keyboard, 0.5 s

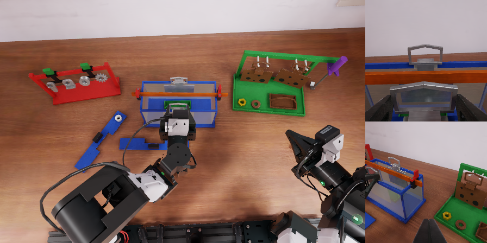R 259 545 172, -52 21 83, 85 0 53, 0. L -16 649 284, 1 7 100, 100 0 -1, 54. Camera 797, 0 94 35, 100 0 0

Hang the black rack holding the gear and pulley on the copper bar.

L> q1 z15
